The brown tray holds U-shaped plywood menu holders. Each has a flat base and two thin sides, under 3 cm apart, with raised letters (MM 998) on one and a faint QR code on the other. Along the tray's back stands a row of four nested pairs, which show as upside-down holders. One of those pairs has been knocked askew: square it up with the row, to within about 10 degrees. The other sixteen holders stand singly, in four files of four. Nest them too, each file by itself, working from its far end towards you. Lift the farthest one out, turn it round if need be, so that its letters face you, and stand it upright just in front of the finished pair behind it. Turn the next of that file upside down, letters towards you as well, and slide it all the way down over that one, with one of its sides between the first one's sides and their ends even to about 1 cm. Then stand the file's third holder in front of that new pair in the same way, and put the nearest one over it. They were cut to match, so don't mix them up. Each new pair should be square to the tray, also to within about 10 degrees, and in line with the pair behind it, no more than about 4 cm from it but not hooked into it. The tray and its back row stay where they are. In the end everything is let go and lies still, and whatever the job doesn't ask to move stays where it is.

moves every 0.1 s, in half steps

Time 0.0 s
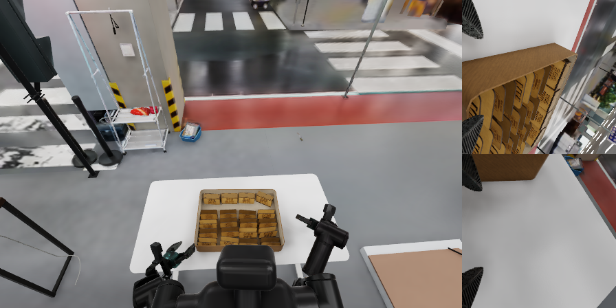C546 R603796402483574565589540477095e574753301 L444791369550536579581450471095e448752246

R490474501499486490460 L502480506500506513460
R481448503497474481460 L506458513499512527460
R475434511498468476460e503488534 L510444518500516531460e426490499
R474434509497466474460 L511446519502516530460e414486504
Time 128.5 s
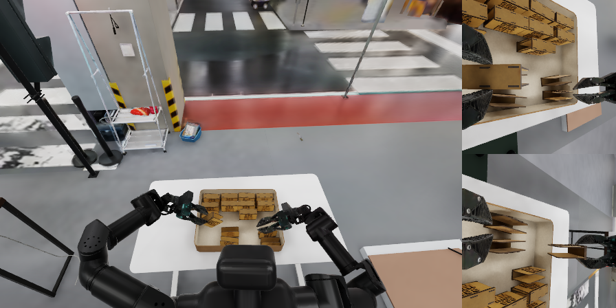C546 R531769375413549494492498600014e619730299 L468761385573568502501502400034e388683311

R558536519506500464500 L499510530500504537490e526482541
R551534517504498468500 L504504523500504531490
R534522513502498477500 L502502514501502523490
R526518512503500476500 L499506511501502526490
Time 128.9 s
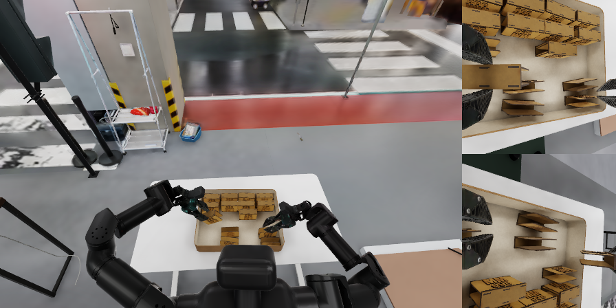C546 R541777378428569494490498600014e621725302 L467763390553585501500501400034e394678319

R529522510504500468500 L495514512500502534490
R516510507503498479500 L502504509501502523490
R511506507505498478500 L501504507501502523490
R516514507504500468500 L494512508500500534490
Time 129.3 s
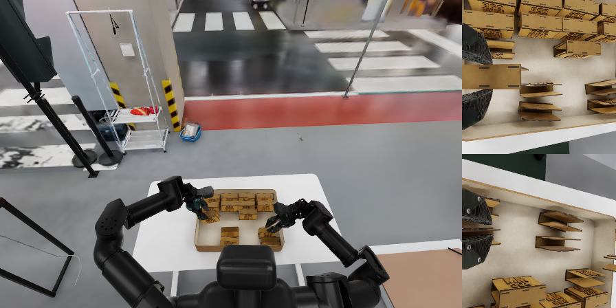C546 R545781379443582495490498599014e622723306 L466766392534594501499501400034e400674326

R507504505503498479500 L504504505500502521490
R505502506503498479500 L501504504500502521490e533494527
R510508505503500469500 L491510505499500533490e548490538
R501500504504498481500 L507504502500504521490
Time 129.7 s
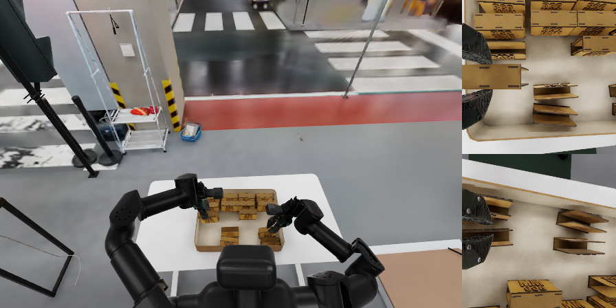C546 R547783379459591496489499599014e619722312 L467767393516599500497500400034e409671333

R500500506503496479500 L501504504501504523490
R511508507504498468500 L490510506500500534490
R502504506504496465500 L503504503498502523490
R505506506504498465500 L500500503501500507490
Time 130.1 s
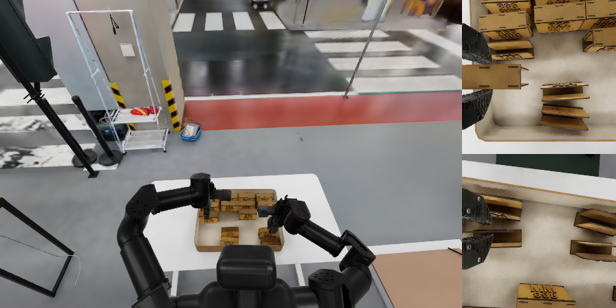C546 R549785379478597496487501599014e616721318 L467768393501600499496499400034e418668339

R499500508504498481500 L493500504
R495496504
R502496506
R503498503
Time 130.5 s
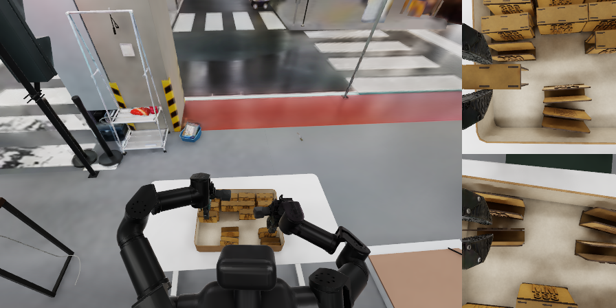C546 R549785380486599498486500599014e613720322 L466768394500600500497500400034e419669339

hold
R503498503
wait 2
L501502526
L503506553500496500490
L504514557
L503518550498496501490
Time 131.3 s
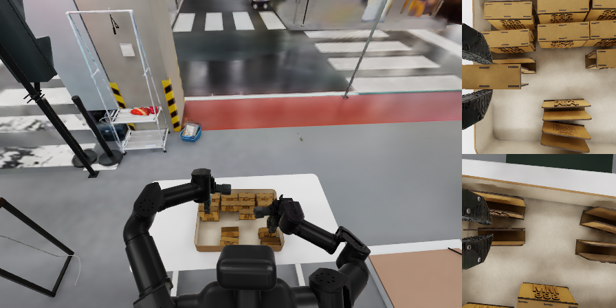C546 R549785380486599498486500599014e613720322 L466769403500600500499500400034e423671341

Re505484509 L500528528
Re506482510 L500540513
R503516500 L501552504
R503536497 L503558503
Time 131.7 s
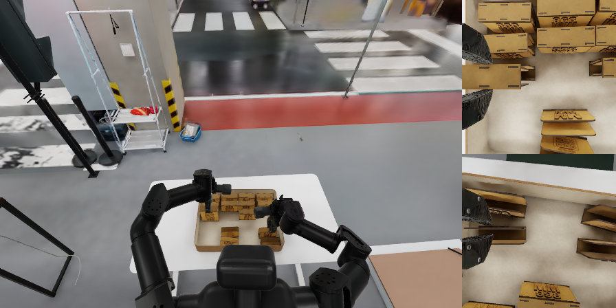C546 R550786381486599499486499599014e614719322 L466777407499600500500500400034e427676344

R502542496 L503562503e507550505
R497540497 L501566504e508554504
R496530495 L504552499
R496522495 L504536499
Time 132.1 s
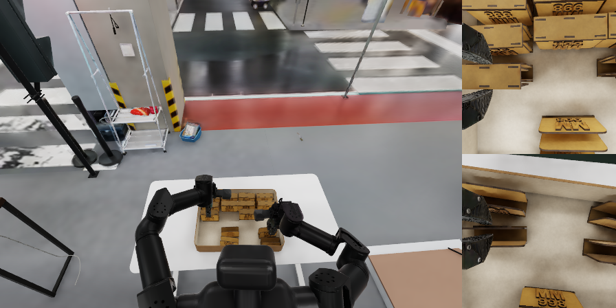C546 R550793381487599499487499599014e613721321 L466789407499600500500500400034e429685344

R496514495498500501487 L504520502
R496510495498500501487 L504512499
R496504498500500500492 L504506502500500497514
R497500500 L504504502500500497509
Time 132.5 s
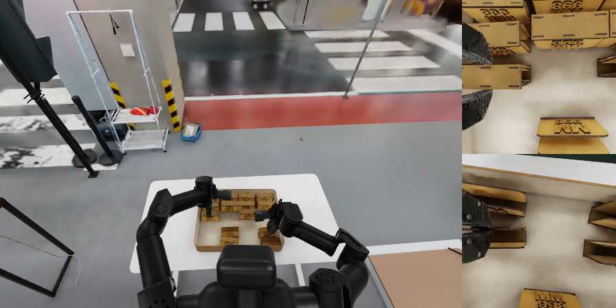C546 R550794381486599498487500599003e613721321 L466791407500600500500500400038e429686345

R496486498 L503500500500500500507
R499470498 L503498500
R498430501 L503470500
R500400503 L502442499
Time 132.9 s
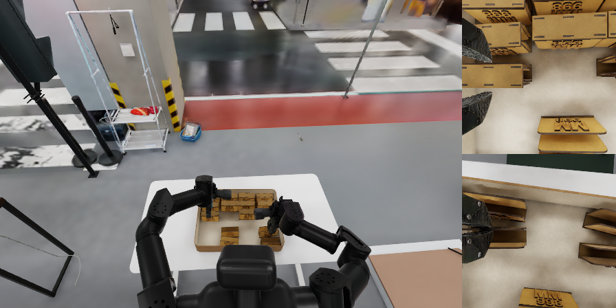C546 R550787379487599497487502599003e614719322 L466789407499600499500499400042e429685345

R495388525510508502499 L503420495
R494394539514514501499 L504412486
R495438525508508501499e504458523 L505446493
R495480510e505472512 L503482500e492498496
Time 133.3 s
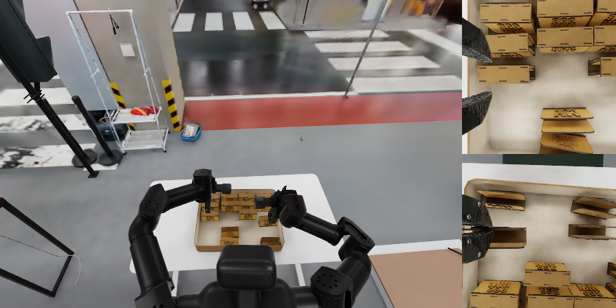C546 R549768384486599504493495600003e615711327 L466774406499600500500500400042e425676343

L502502496e494510500
L505502496
L504502499
hold
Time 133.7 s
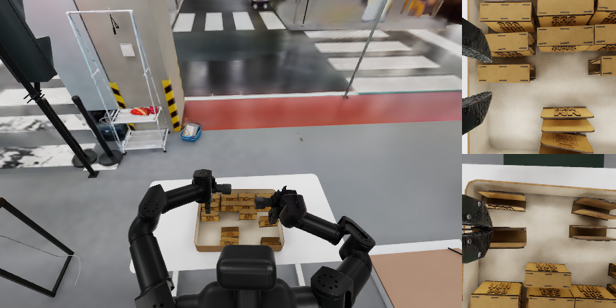C546 R549768384486599504493495600003e615710327 L466774406499600500500500400042e425677343

hold
hold
hold
hold
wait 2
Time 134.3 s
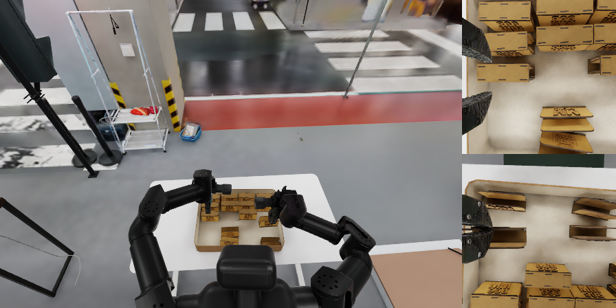C546 R549768384486599504493495600003e615710328 L467774405499600500500500400042e425677343

R500504528500502500499 L528500490500500494472
R502508556497506500499 L554502478501500489472
R503508568496508501499 L566504473500500487479
R501506570496506501499 L563504473498500488491
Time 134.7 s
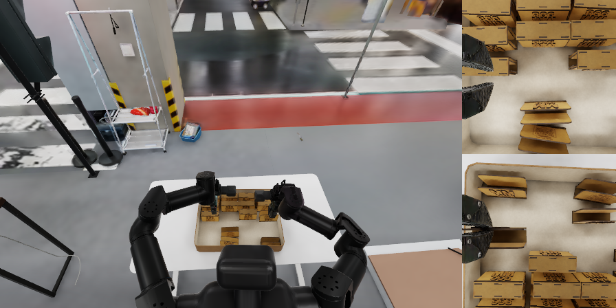C546 R550770395486599502497498600003e610710332 L477775402507600500500500400016e425679343

R500510565496506501499e467480536 L566504473499502490500
R500514562496506501499e467478536 L568504472501502489500
R503530550 L568506472500500487500e507530502
R498548538 L565506471498500488500e508532504
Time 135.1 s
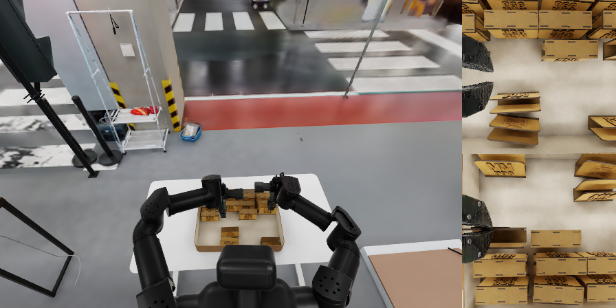C546 R551774407486599501500499600003e604708337 L491776396515599500500500400014e427683344

R496564519 L568508472500500487500
R498568510 L568508472500500487500
R498572501 L565508471498502488500
R497572497 L566508473498502488500
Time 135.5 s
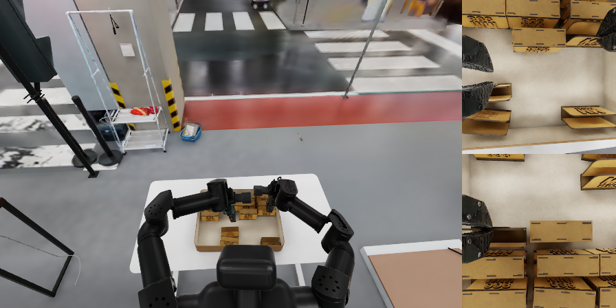C546 R551788410486599501500499600003e601713337 L505777391523597500499500400014e430689345

R498552494 L566510473500500487500
R498534494 L566510470500500487500
R496514498499500498514 L565510469498500488500
R496504498499500498511 L565508471499500490500
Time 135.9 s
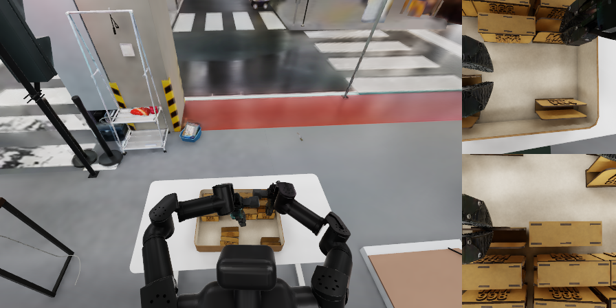C546 R550793409486599500500500600007e599715337 L518779386532595500499500400014e434695345

R497498500500498500508 L565508471499500490500
L566510470498502488500e522544495
R500484500 L565510471500502487500e523548493
R500470500 L565510469500500487500
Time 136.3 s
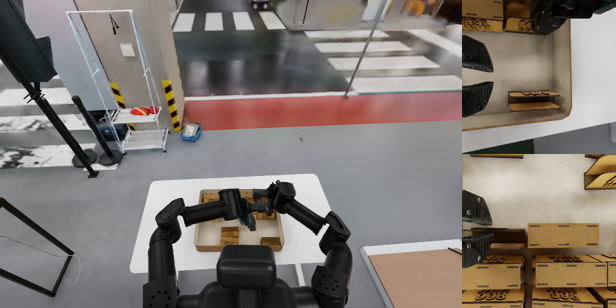C546 R550792409486599499499500600011e599715337 L530781381539592500499500400014e438702344

R500450503 L565508471498500488500
R501436502 L566510470498500488500
R511438485504492507538 L556510476499500490500
R520450470504486515538 L544508478498500491500
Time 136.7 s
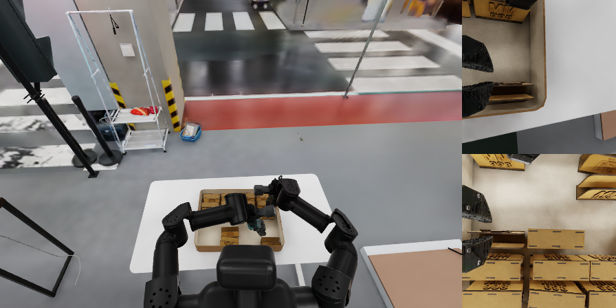C546 R551780406483598500495499600028e605710335 L544783375547588499498500400014e444708343

R528464466502488514530 L534504487499500493500
R518474472503490510513 L525504489
R513478478503492510500 L520502493500500497500
R510482481503492510500 L518502493499500496500
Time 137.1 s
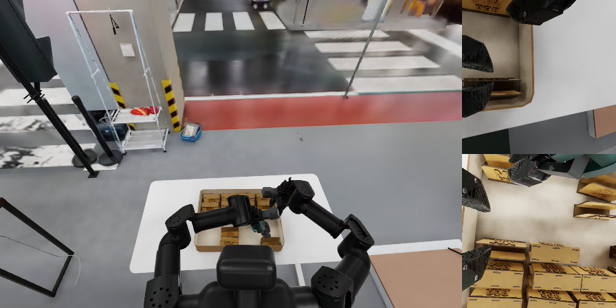C546 R554775401475597500488497599049e614709329 L549783373549587499498500400014e446710343

R511484485504494507500 L513502494
R507488486502494506500 L510502497500500497500
R505490490501494504500 L509502498
R506490492501496504500 L506502498500498497500
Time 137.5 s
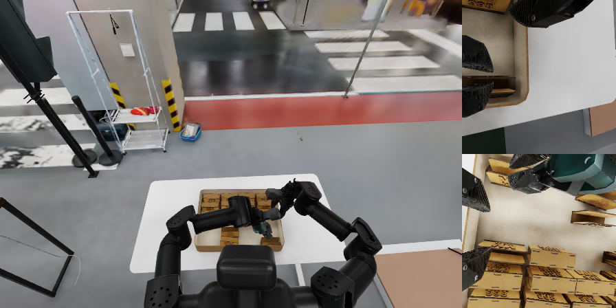C546 R556772398470596501484494599049e618708325 L552783373551586499498500400014e447712342

R505490490502496506500 L507502499
R506492492501496504500 L507502496
R506492492501496504500 L507500496500500497500
R503494495 L504500499
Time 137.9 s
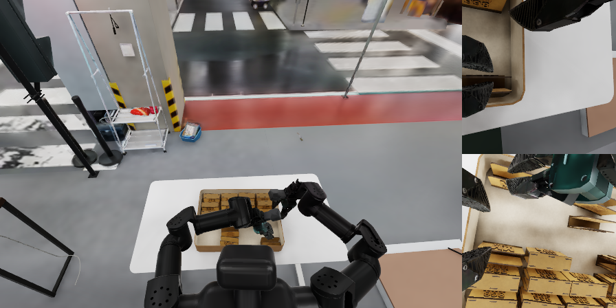C546 R556770397467595501481493598049e621707323 L553784372553585499499500400014e448713342

hold
hold
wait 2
R506484485505488512500 L498516501
R515466469509478524500 L496532501501502502500
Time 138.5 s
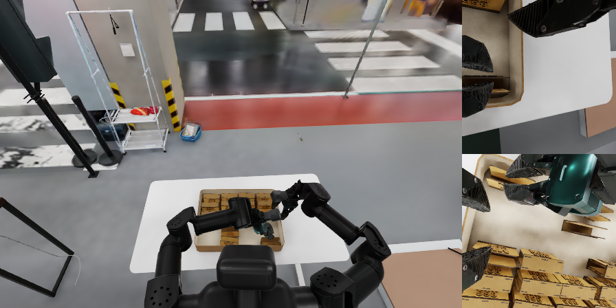C546 R556767394461592501475488596049e624706319 L554785372553585499498500400014e447714341

R528466468512480524500 L493544498
R525474471512480524500 L496542498
R518482475512478524500 L497532497
R520486483514480522500 L499522496
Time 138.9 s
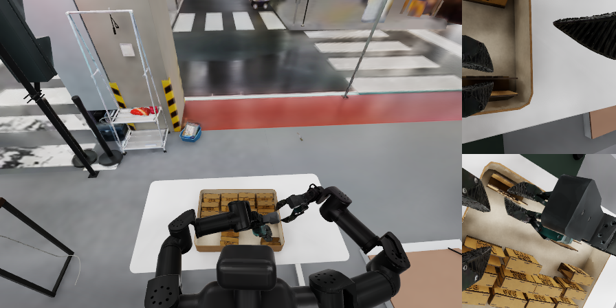C546 R559761388444583502462473588049e631702309 L553792372553585499498500400014e448716340

R515490487515482524500 L500512497500500500486
R512494490516482526500 L500506497500500500486
R510500494516482526500 L500502497500500500492
R507500496518484524500 L500500500
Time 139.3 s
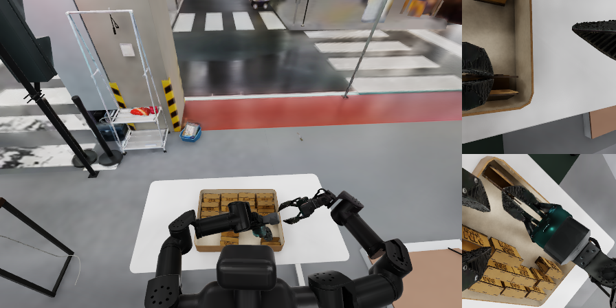C546 R561759386429570503457453577049e632703307 L553793372553585499498500400002e448716340

R502502499519484526500 L500484500
R501502502519484526500 L499468498
R501506504510492515500 L501444502
R501504504 L501430504
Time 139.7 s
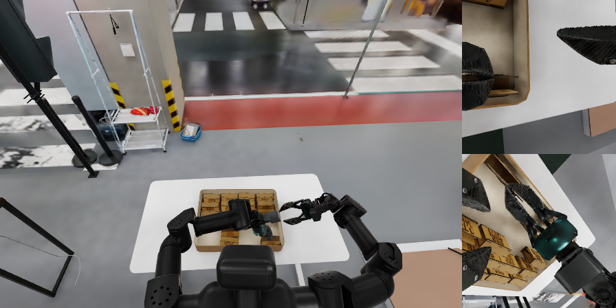C546 R561759386420560503458440568049e628709309 L553788371552585499498500400002e447714341

L504422505
L503446503
L501446502
L497436500
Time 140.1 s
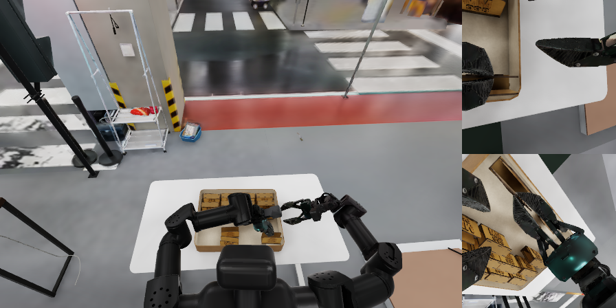C546 R561759386420559503458440568049e628709309 L553774372552585499498500400002e447709343

L502436506
L490444503495492494498
L479444500491486489498
L457458508487478485498
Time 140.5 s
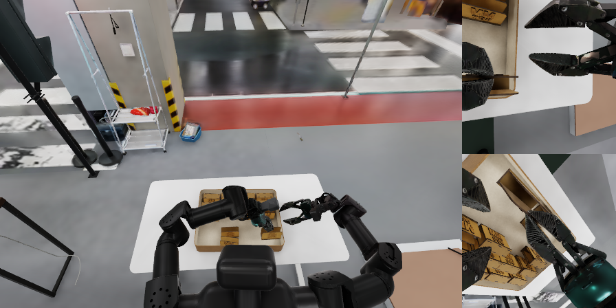C546 R561759386420559503458440568049e628709309 L549762373557582500506496400002e442708343

L443476506485474482498
L431490508482472481498e419534466
L433490504479474481498e421528462
R476502484 L431492508479474481498
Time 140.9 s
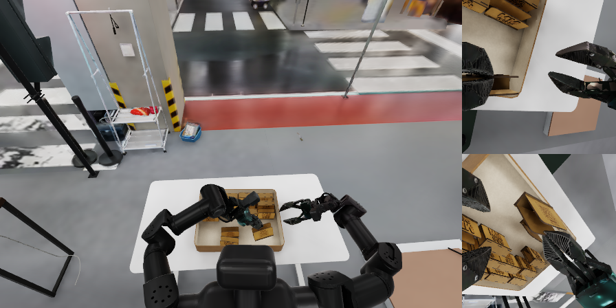C546 R560758386419559503458440568049e629709308 L536760374567574501523480405002e427715336

R452502468 L434492509480474480498
R443504457509492508500 L432492510479474481498
R443504457520486520500 L431490508478476480498
R441506461521486524500e485542489 L431492508478476480498
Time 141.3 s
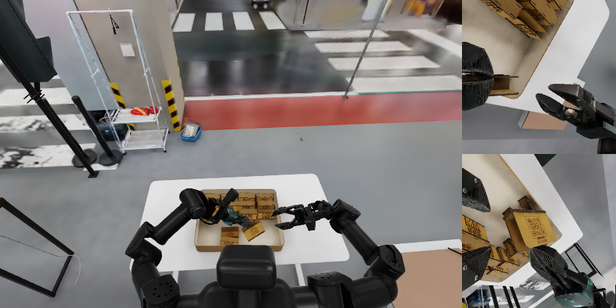C546 R548758379414550503461429559049e629711305 L522758376577564503535461415002e414720325

R439506465521488524500e480550488 L431494508476478481498
R437502469523490525500 L440494509476480481498e455502456
R437502472523490525500 L444494508475478479498
R435500476525492526500 L453496506473480481498
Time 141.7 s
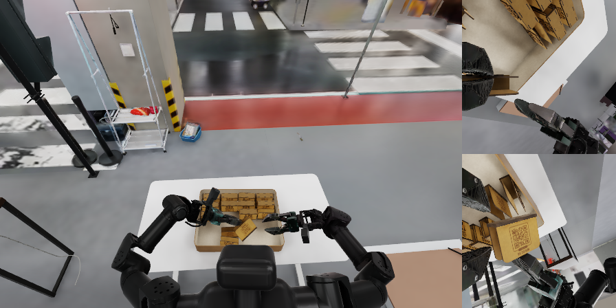C546 R537757373406535503470415544049e625719304 L511756377584554504540444427002e406721317

R440498482522494523500 L461498507476482484498
R463500487514496514500 L477496504484488487498
R471496493517496517500 L478498505483488486498
R469496495522496520500 L479494502477488482498
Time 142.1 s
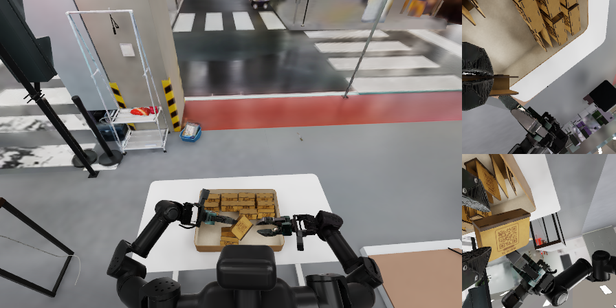C546 R526757370402519503483405527049e617730304 L505755377590544506539428443002e402723312

R475500498514498514500 L480500504484490490498
R483496501517500517500 L484498503481490487498
R483496501525500523500 L483494501476488481498
R481498503525502526500e442544499 L480500504472486479498
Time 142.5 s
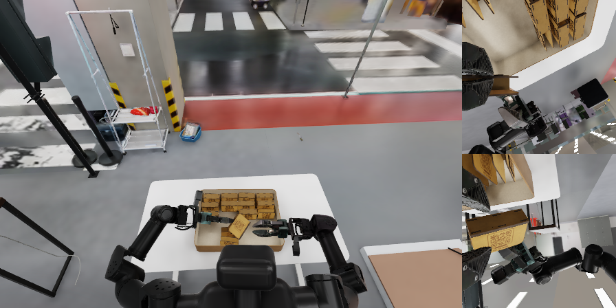C546 R522756369400503504497401512049e606739304 L501755378594534507534416459002e401724309

R485492507525502526500e456530498 L483498504472488479498
R494498502516500513500 L490500503483494489498
R491496502517502514500 L493498501481494487498
R489496499527504522500 L493494501473492481498
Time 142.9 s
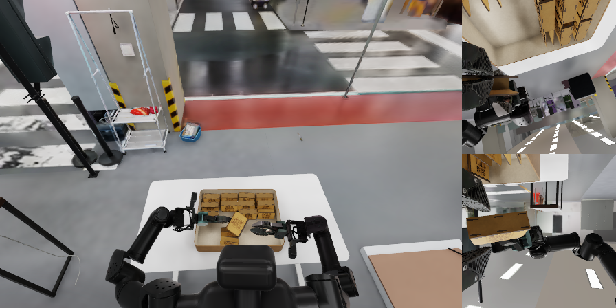C546 R521755370401487505512401496049e601743303 L499754379597524508525406475002e402725308

R485502497516502513500e517494489 L486502502469490479498
R482506491e528484500 L487502500469492479498
R495506494 L494502500483496489498
R497504497
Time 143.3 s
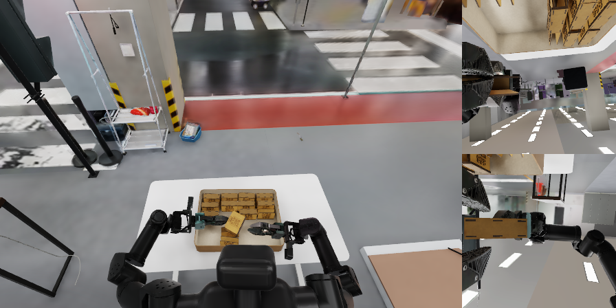C546 R518755370401484505516402492049e603742302 L497754379598515510516402492002e403727307

hold
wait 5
R474496501
R446492501
R449486501
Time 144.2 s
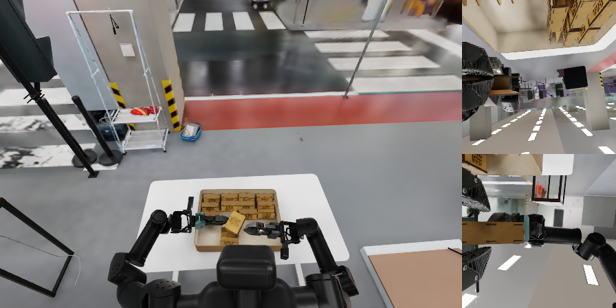C546 R512755370401485504514401493049e601743302 L497754379598515510516402492002e403727307

R467488501e505494506
R481494503501500502495e519486507
R489504493502498499495
R495498497500498500473
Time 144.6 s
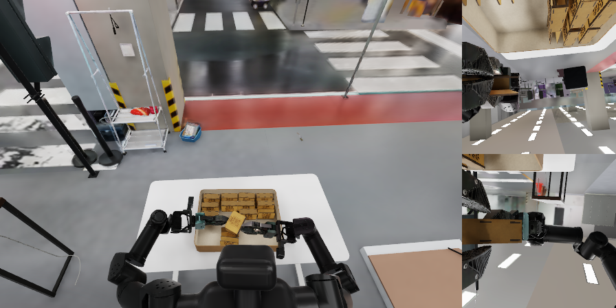C546 R508754370401484504515402492044e601743303 L497754379598515510516402492002e403727307

R499498498500500500475
R500500500500500500481
R500502500500500500488
R500500500500500500488
R500500500500500500488
L497500500500500500514
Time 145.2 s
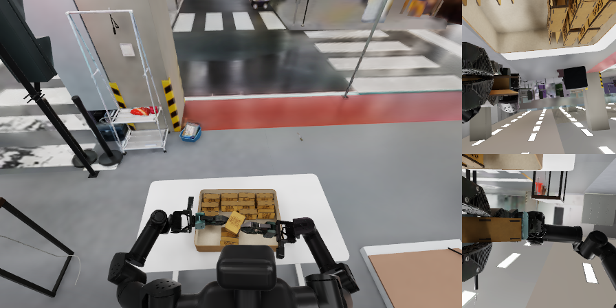C546 R508753370401484504515402492034e601743303 L497754379598515510516402492002e403727307

L497500500500500500507
R510502494 L481498508
R521504488e528486492 L465494517
R531508503486506493490e537482487 L453496516510502512500
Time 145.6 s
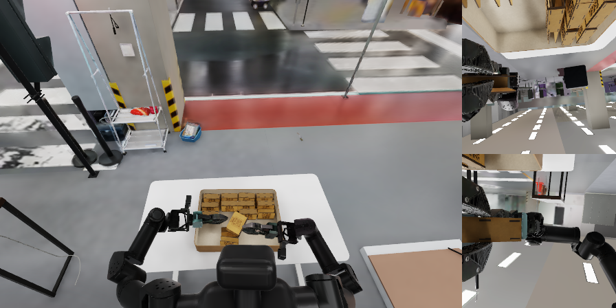C546 R510754369401485506514401493034e604741302 L493753380598516509517402490008e402725308

R533512517474512485490 L453498506521504524500
R535510526470516483490 L463496503525506529506e468458496
R538508526470516483490 L476504502525508529506e474464501
R536506524472516482490 L494516502525510529500
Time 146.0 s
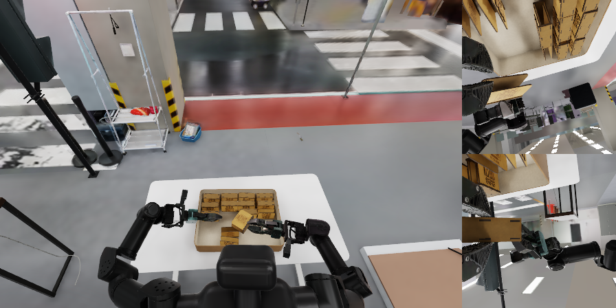C546 R517756375402501518502401514034e611738298 L486754381594534509535410473012e397718309

R534508521472514482490 L505522503523510528500
R531510518470514483490 L511524504523512528500
R532510520470514483490 L512524505523512528500
R533510517470514483490 L514522504520514527500
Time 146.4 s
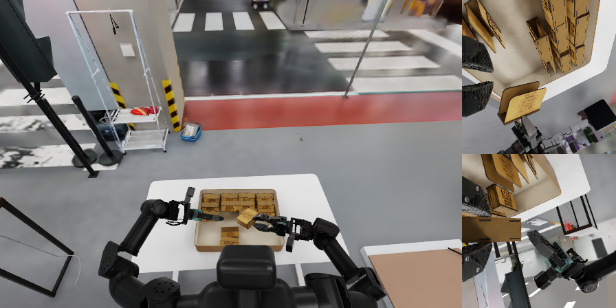C546 R525758381406519527492407535034e619731294 L488759382586551509549425456013e398717311

R532510520472514482490 L514524504520516527500
R531508518472514482490 L514524504520518527500
R531506521470514483490 L513524502519518529500
R531506521470514483490 L511524504518518527500
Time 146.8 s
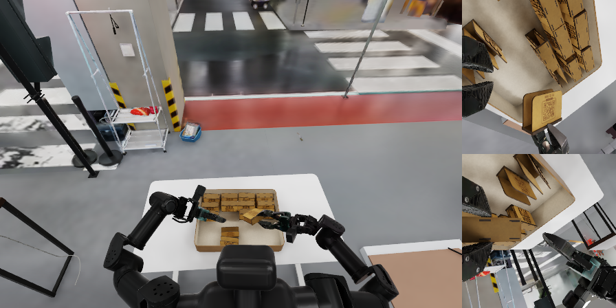C546 R532761386413538531485419557034e625724293 L490765384574566507556444439013e401715317

R531506521472514482490 L512524505518520527500e514476532
R532504523472514482490 L513524502518520527500e517472535
R532504525472514482490 L511522504516522528500
R529502525473514484490 L511526504513522528500
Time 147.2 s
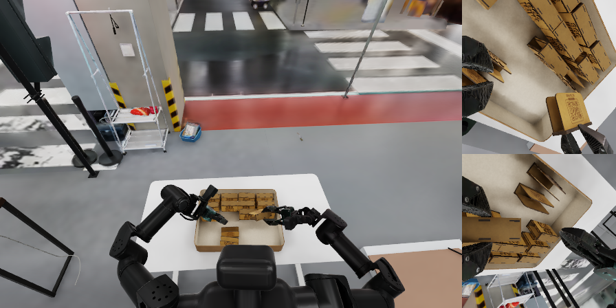C546 R539763391423556530482436575034e628719296 L492770385561579506555463425013e406710324

R527500522473514484490 L515526506513522525500
R522502520473514484490 L514528504512524527500
R518500519473514484490 L511528504510526528500e533462543
R512498514473514484490 L510526505510526528500e536456543
